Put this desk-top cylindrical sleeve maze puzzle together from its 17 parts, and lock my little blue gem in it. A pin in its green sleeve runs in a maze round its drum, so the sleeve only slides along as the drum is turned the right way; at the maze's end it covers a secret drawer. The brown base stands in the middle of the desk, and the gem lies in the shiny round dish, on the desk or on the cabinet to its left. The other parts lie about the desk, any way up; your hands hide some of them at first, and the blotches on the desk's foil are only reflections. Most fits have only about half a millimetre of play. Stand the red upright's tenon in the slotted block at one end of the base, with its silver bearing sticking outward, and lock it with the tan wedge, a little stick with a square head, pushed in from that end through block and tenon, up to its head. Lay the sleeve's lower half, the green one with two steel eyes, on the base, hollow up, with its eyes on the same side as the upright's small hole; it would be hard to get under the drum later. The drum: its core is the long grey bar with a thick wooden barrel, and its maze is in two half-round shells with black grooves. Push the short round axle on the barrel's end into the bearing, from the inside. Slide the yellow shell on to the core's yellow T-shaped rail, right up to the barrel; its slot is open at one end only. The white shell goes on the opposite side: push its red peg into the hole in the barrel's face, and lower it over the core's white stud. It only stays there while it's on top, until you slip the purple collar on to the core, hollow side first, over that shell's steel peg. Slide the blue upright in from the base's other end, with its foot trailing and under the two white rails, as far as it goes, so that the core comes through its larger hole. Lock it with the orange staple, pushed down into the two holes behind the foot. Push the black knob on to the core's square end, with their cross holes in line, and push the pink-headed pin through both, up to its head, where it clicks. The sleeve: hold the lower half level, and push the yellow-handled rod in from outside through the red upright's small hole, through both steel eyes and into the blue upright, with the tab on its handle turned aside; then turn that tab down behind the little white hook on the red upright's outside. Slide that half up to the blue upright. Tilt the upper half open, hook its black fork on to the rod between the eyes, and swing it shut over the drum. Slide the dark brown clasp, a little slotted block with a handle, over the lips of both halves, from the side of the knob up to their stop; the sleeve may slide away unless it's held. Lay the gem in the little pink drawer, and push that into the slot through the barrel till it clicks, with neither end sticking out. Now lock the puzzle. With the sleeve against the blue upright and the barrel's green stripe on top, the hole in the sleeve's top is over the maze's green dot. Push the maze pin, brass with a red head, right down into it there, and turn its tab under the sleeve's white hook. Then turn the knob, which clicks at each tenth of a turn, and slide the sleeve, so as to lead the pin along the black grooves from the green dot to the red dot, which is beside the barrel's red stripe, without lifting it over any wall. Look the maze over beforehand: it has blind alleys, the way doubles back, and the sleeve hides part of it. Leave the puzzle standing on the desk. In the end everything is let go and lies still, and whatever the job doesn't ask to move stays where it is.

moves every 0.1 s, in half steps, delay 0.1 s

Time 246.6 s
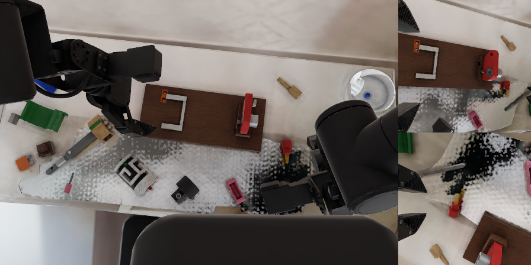C578 R556700285506592537467466588033e584569281 L479688303549587499499500400100e389583268

R504496524496464494500e498470494
R502498522495462492500e498474494
R504498524495464492500
R504498524496464494500
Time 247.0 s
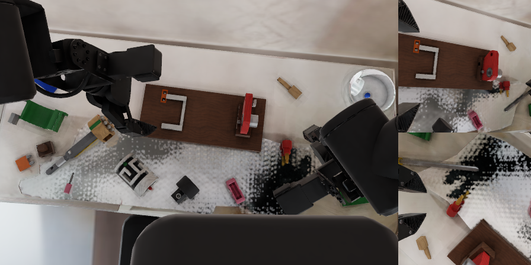C578 R556700289500594534442472577033e583563280 L479688304549587499499500400100e389583268

R506498527497462492500e491470493
R508498527497462492500e497474492
R504498528496464494500
R508498529495464492500
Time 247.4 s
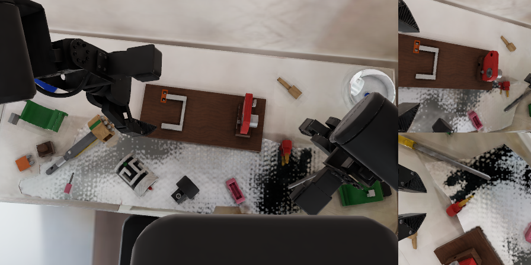C578 R555700293494596529420478556033e579556279 L479688304549587499499500400100e389583268

R506498531497464492500e493480493
R507496533497464492500e507488493
R504498528496464494500
R503498532496464494500
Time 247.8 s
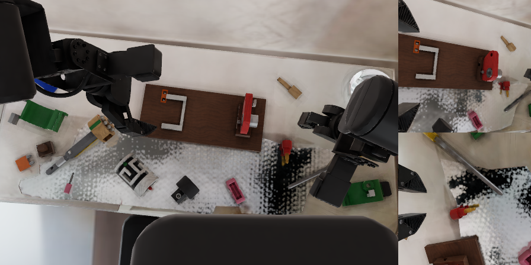C578 R555700297492597523407484532033e577553279 L479688304549587499499500400100e389583268

R504500528497462492500e496496498
R503498532497462492500e510500499
R500498530496466496500
R495498532496464496500
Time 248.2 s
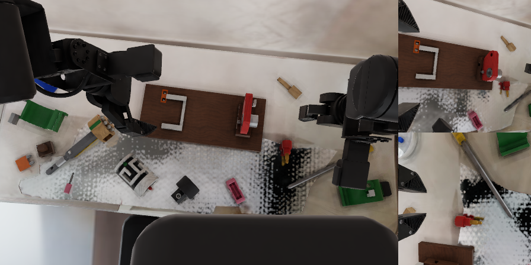C578 R555700301491598517401490509033e575552279 L479688304549587499499500400100e389583268

R498500528495462492500
R500500530497462492500e506512504
R498500528496462494500e520516504
R494502528494466498500
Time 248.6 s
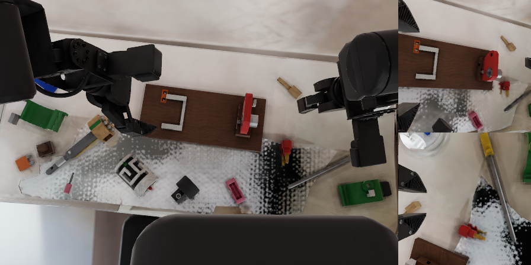C578 R556699306493599511402495481033e571552280 L479688304549587499499500400100e389583268

R492502527494462496500
R496502526494462494500e493520509
R496502526494462494500e503522508
R492502519498480498500
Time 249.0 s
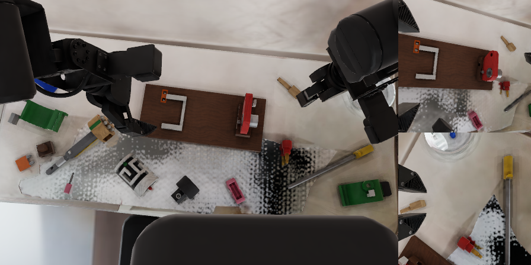C578 R556699311495600505411498455033e570555281 L479688304549587499499500400100e389583268

R491502515498482498500
R495502512496476498500e508518505
R495502516496476498500e516522505
R493502515496480500500
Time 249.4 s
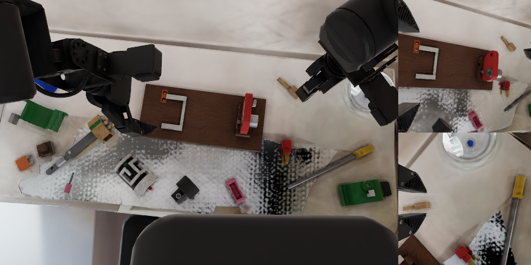C578 R556699314497600501421499439033e569559282 L479688304549587499499500400100e389583268

R491502515496478498500
R495502516498476496500e502518506
R495502510498484498500e520520504
R492502503
